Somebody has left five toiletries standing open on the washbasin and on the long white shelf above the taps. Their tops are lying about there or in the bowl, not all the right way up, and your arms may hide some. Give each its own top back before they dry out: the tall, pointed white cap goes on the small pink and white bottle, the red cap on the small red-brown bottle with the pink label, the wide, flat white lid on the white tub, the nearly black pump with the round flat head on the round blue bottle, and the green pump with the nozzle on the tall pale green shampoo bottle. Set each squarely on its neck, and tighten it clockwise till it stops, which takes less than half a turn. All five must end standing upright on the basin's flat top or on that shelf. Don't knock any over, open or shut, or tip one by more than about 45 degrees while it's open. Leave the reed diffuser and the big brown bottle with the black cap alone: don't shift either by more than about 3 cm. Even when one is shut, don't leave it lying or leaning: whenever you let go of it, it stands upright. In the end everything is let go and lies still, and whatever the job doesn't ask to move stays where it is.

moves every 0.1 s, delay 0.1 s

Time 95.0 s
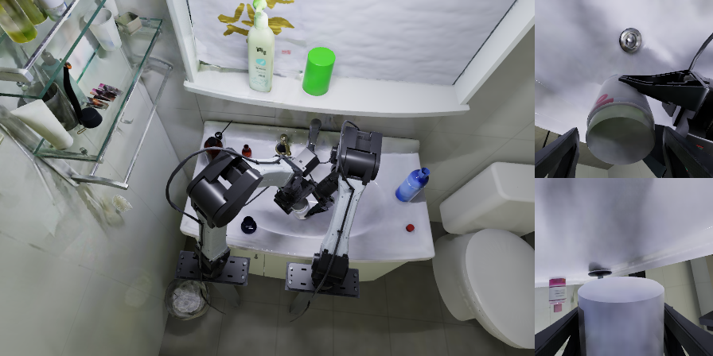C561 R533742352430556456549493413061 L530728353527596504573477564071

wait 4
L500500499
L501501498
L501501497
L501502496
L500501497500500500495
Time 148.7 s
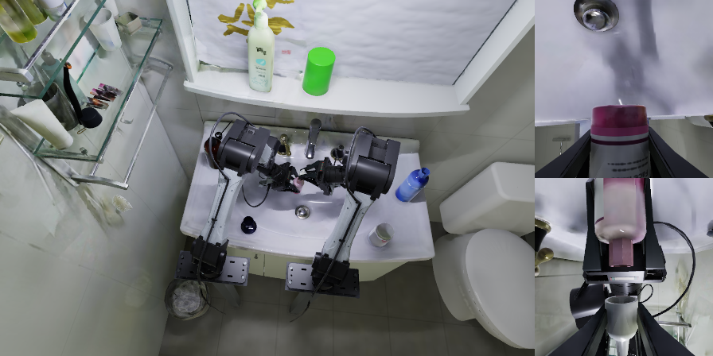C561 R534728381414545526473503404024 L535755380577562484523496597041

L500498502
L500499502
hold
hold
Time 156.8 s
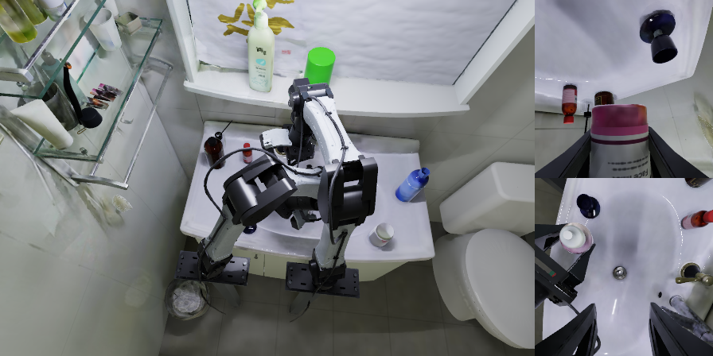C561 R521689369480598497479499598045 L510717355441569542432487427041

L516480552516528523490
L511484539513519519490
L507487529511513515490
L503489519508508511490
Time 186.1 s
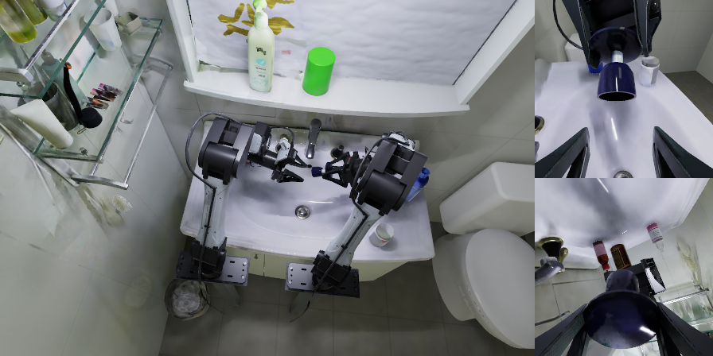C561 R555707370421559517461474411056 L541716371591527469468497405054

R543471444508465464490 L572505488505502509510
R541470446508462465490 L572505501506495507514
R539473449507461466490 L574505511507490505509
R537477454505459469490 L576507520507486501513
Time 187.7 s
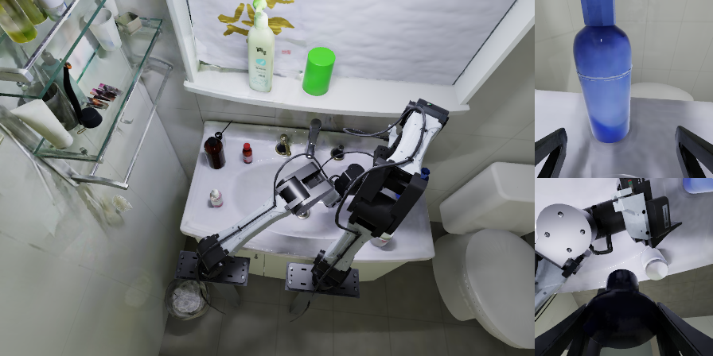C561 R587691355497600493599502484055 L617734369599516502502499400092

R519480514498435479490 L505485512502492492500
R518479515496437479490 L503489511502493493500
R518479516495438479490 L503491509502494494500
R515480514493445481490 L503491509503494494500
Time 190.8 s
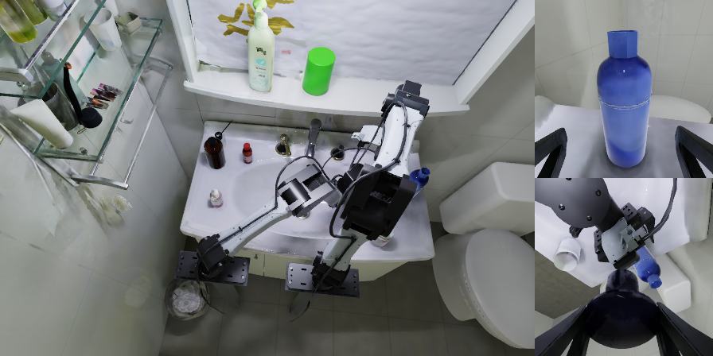C561 R595683365531595504546481587055 L621729374599507511510502401092

L532527500497499505500
L531525500497499505500
L524519502497499504500
L518514504498499502500
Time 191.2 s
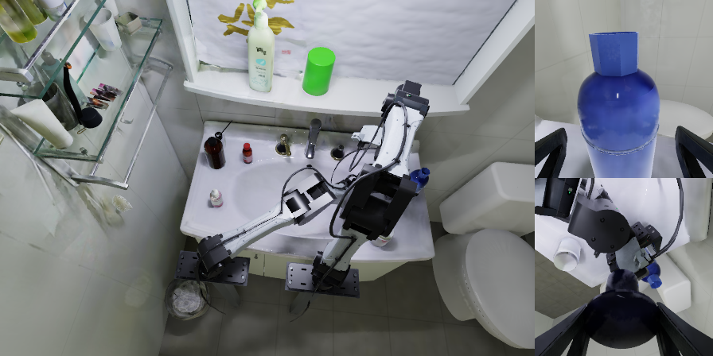C561 R595683365531595504546481587055 L633730374599506510510503400092

L508514504498499503500
L503517504498499503500
L499520502497499504500
L498518501498499503500
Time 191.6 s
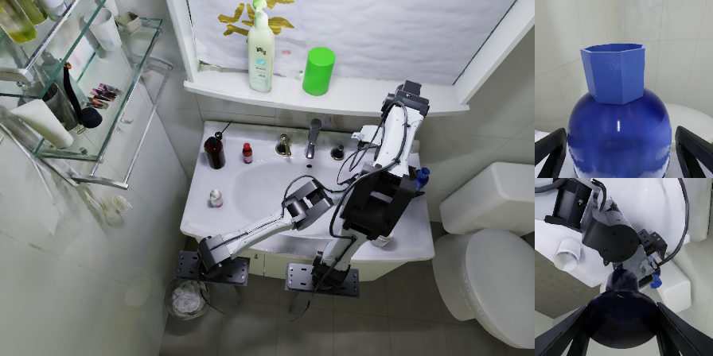C561 R595683365531595504546481587055 L638728375599504510509503401092

L497517501498499503500
L497514501498499503500
L497514501498499502500
L497514501498499502500
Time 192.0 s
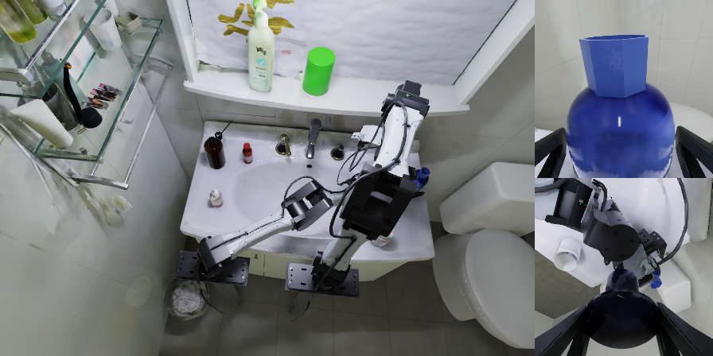C561 R595683365531595504546481587055 L638730375599505510510503401092

L497513500
L498509500
L499503501
hold
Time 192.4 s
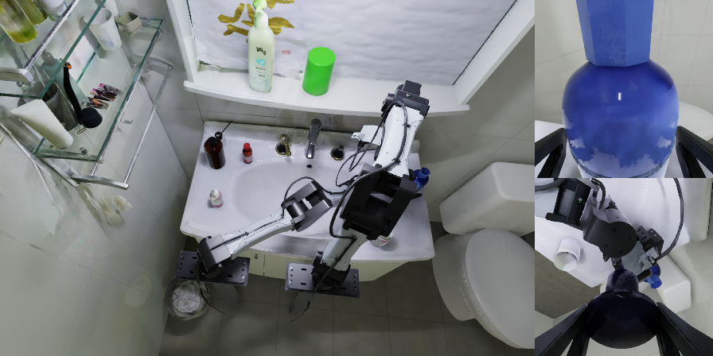C561 R595683365531595504546481587055 L637733375599507510510502401092

hold
L500500500500500500460
L500500500500500500460
L500500500500500500460
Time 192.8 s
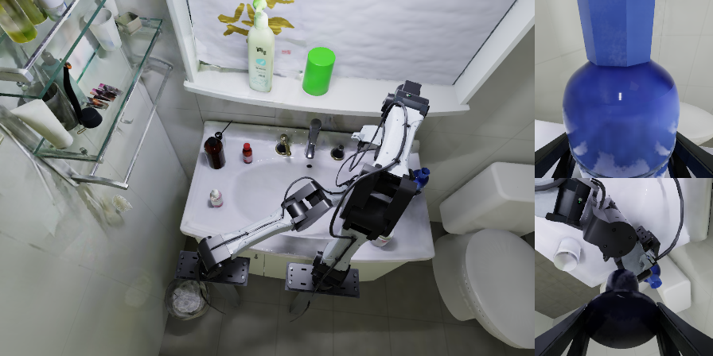C561 R595683365531595504546481587055 L637733375599507511511501401068

L499500501500500500460
L499500500500500500460
L499500500500500500460
hold
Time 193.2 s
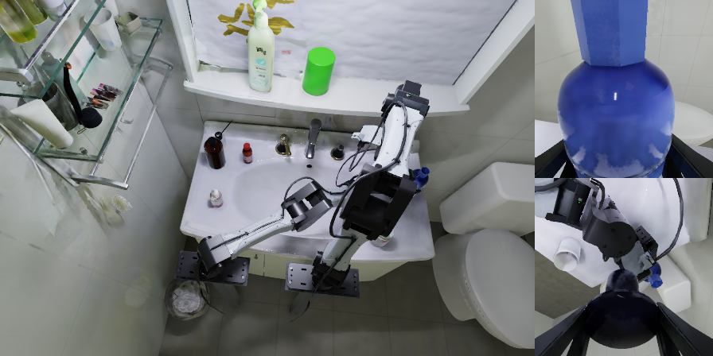C561 R595683365531595504546481587055 L637733375599507511511501401063

hold
hold
hold
hold
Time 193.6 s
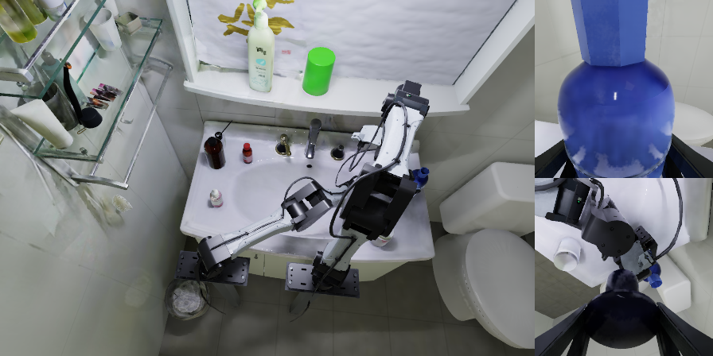C561 R595683365531595504546481587055 L637733375599506511511502401063

L501500501
hold
L501494498500502500490
L501488495501504498490
L496471487502511493490
L492453479503519488490
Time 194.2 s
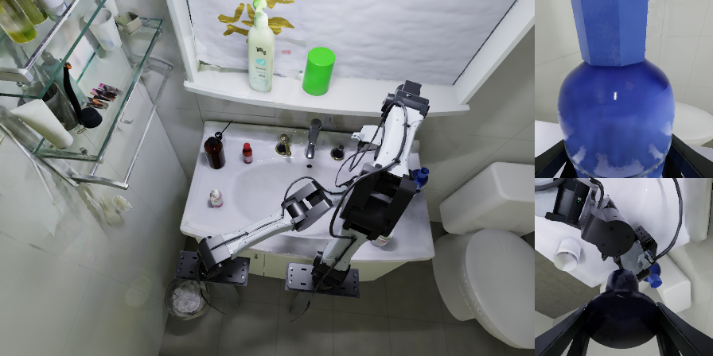C561 R595683365531595504546481587055 L637733375599506510510502401063

L473445474506530482490
L456438475508538475490
L440438482512540473490
L430439488516539472490
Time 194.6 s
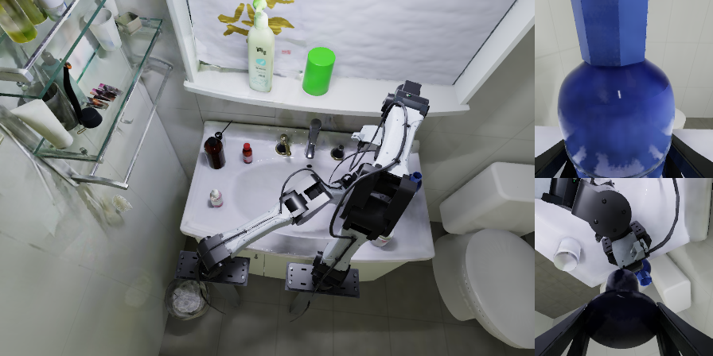C561 R595683365531595504546481587055 L628732369599501486487497401063

L438439492519531474490
L450438491521524475490
L470448486519516479490
L486455483516511482490
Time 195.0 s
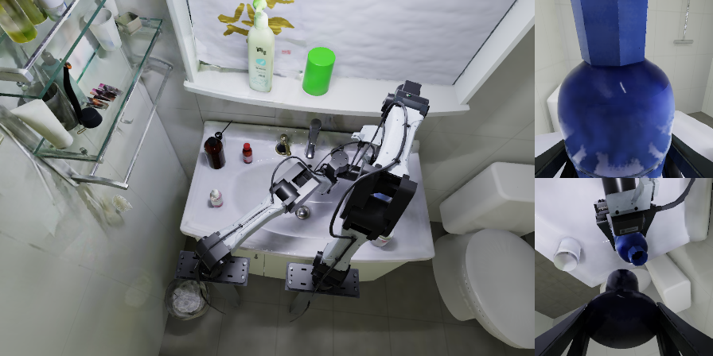C561 R595683365531595504546481587055 L610727372592490462462503408063

L495459484513507484490
L498462489512504486490
L500464493511502486490
L501465495510501487490
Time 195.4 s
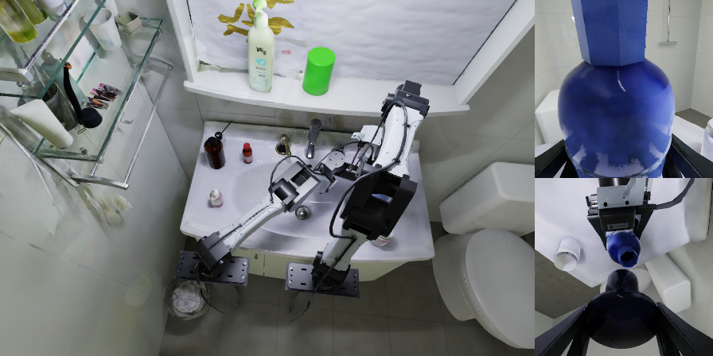C561 R595683365531595504546481587055 L607724369588488455455508411063

L501467496510500487490
L501472497508500489490
L500479499506500492490
L500485501504499495490
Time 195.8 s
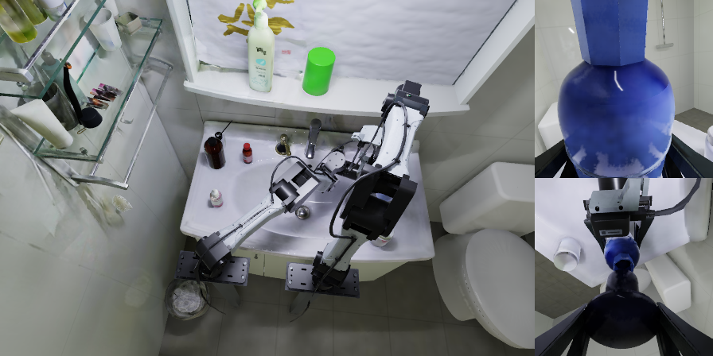C561 R595683365531595504546481587055 L608719367587484453455517412063

L500491502502499498490
L500495502
L500496502
L500496502
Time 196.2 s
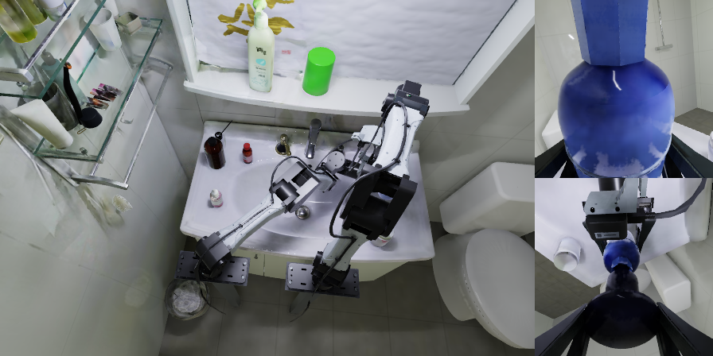C561 R595683365531595504546481587055 L607717367586483452455520413063

L501496503
L501497503
L501500502
L500501502
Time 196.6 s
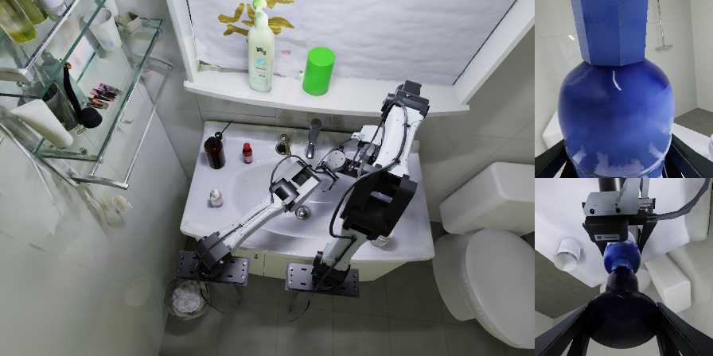C561 R595683365531595504546481587055 L607716367586483452456521413063

L500502502
L500502502
hold
hold
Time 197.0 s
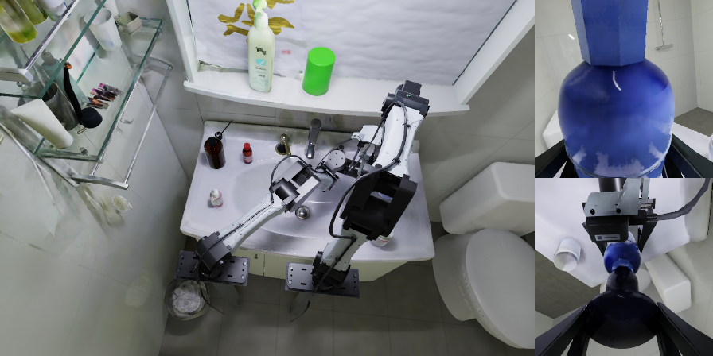C561 R595683365531595504546481587055 L608716367586483452456521413063

hold
hold
R501500502502499502507
R502501503504497503500
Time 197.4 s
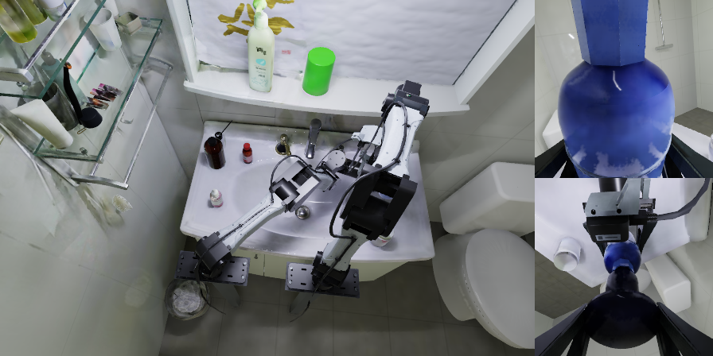C561 R594683365531595504546481587055 L608716367586484452456520413063

R505503503504497503500
R510505501505499503500
R511506502505499501500
R510508504504499500500
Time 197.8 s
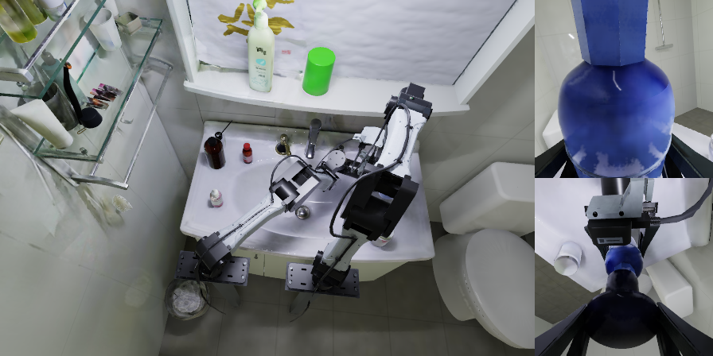C561 R595686365527596506546482587056 L608716367586484452456520413063

R509510506504498499500
R510511508504499498500
R509517505
R508520504502499500500
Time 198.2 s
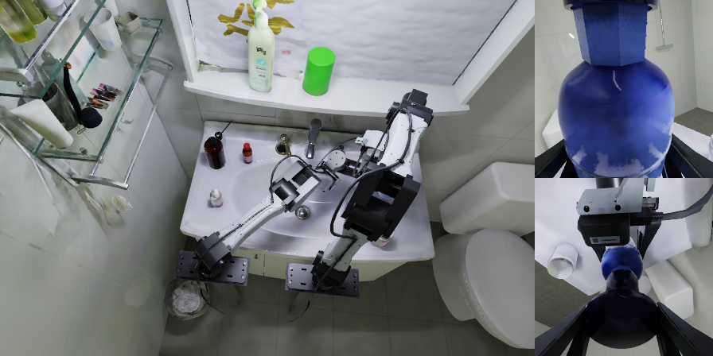C561 R597690365527596507546480587056 L608716367586484452456520413063

R506518503
R504516501500499501500
R503513500 L499497500
R502511500 L499495499
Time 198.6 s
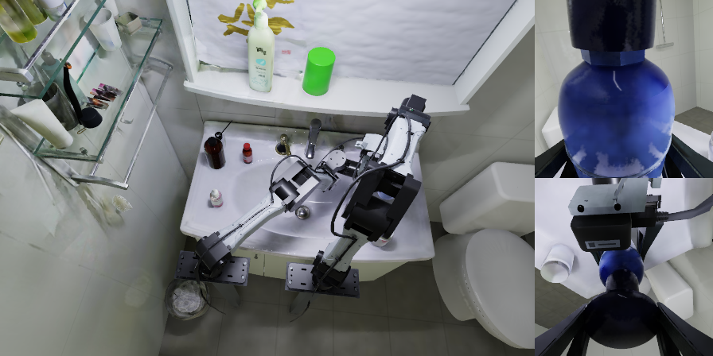C561 R599694365528596508545479587056 L608718367587485453456519412063

R502511499 L499494499
R502511499 L499494499
R502510499500502502500 L499494500
R502510499500504502500 L499494499
R502510499503512503500 L499494499
R502510499506521504500 L499494500
R502510499510535505500 L499494500
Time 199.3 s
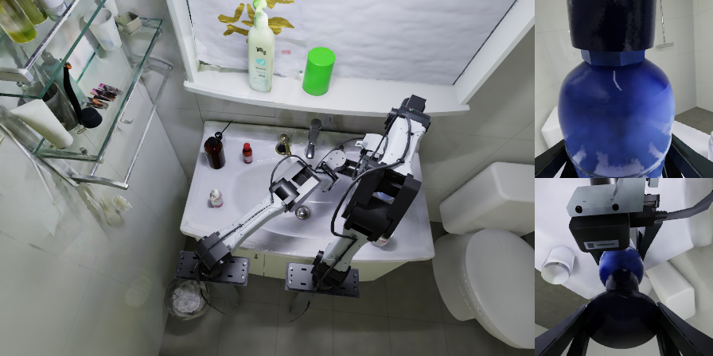C561 R599694365528596508549478585056 L608718367587485453455519412063

R503510499513546506500 L500494500
R503511499516555506500 L500495500
R503511499518561506500 L500496500
R504510499519564506500 L501497501
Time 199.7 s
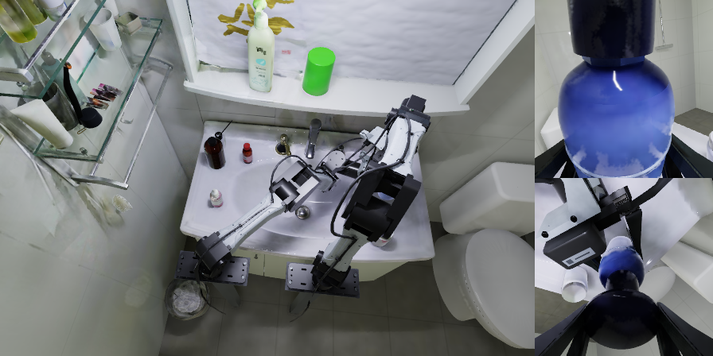C561 R598694366528596509579472555056 L607717367586484452455519413063

R504509498519566506500 L501498501
R503508499520566506500 L501498501
R503508498520567506500 L501498502
R502509498520568506500 L502499501
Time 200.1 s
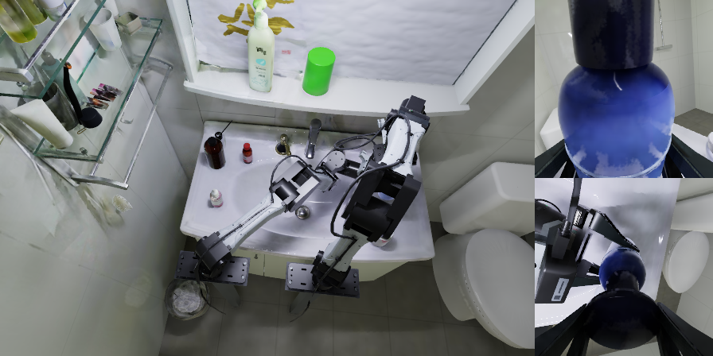C561 R598694366529595509595473486056 L607717367586484452455519413063

R502509498520568507500 L501498501
R502509498520569507500 L501498501
R501509498520569507500 L501499502
R501509498521573507500 L501499502
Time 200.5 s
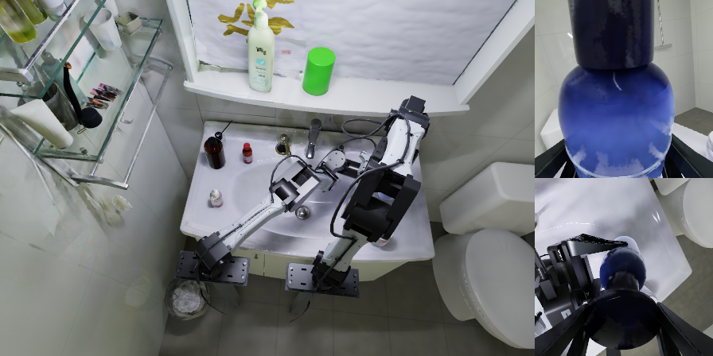C561 R598694367530595509574483436056 L607717366586484451455520413063

R501509499523577507500 L501499502
R500509500525580508500 L501498503
R500508503528587508507 L502499505498497499490
R500508504527584508500 L503499506497496499490
